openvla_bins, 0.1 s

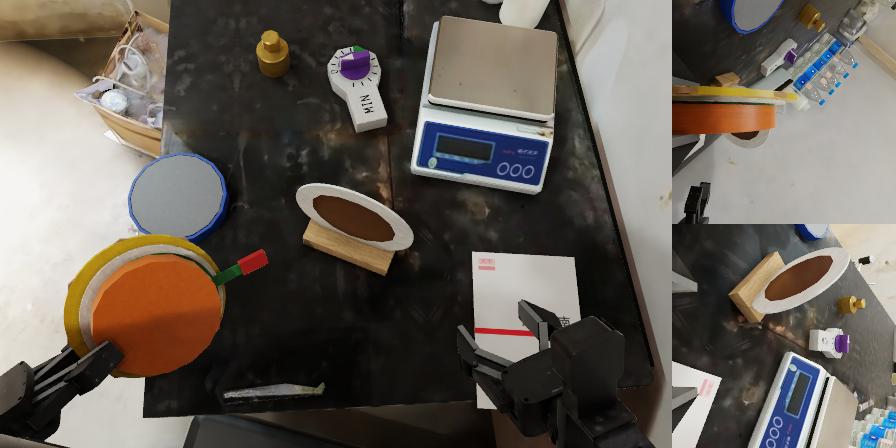R 175 111 595, -30 -50 82, 93 -34 13, 70. L -256 137 593, 78 -58 23, 47 30 -83, 32. Camera 719, 0 -36 -93

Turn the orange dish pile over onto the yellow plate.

128 128 128 128 128 128 167 128 128 128 107 143 122 0
